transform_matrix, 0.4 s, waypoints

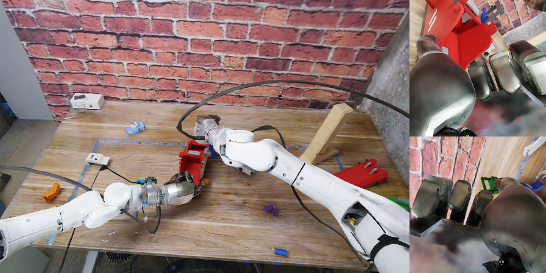R 684 -14 191, 65 -31 -69, -50 -86 -8, 9, tips 4 -152 240, 3 -168 242, 12 -136 156, 36 -137 150, 50 -146 133. L 578 71 70, 96 -13 -25, -14 -99 0, 74, tips -50 130 231, -50 219 227, -16 150 130, 6 152 125, 21 163 111. Camera 35 -25 880, 68 4 -74, 7 -100 0
right matrix: 0.572 -0.496 0.653 0.684 -0.392 -0.865 -0.313 -0.014 0.720 -0.077 -0.690 0.191; gripper: 0.009; thumb: 0.004 -0.152 0.240; index: 0.003 -0.168 0.242; middle: 0.012 -0.136 0.156; ring: 0.036 -0.137 0.150; little: 0.050 -0.146 0.133
left matrix: 0.245 -0.136 0.960 0.578 -0.029 -0.991 -0.132 0.071 0.969 0.004 -0.247 0.070; gripper: 0.074; thumb: -0.050 0.130 0.231; index: -0.050 0.219 0.227; middle: -0.016 0.150 0.130; ring: 0.006 0.152 0.125; little: 0.021 0.163 0.111

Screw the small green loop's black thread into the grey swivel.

right matrix: 0.573 -0.493 0.655 0.685 -0.387 -0.867 -0.314 -0.014 0.722 -0.074 -0.688 0.189; gripper: 0.000
left matrix: 0.263 -0.133 0.956 0.578 -0.038 -0.991 -0.127 0.071 0.964 -0.002 -0.266 0.069; gripper: 0.030
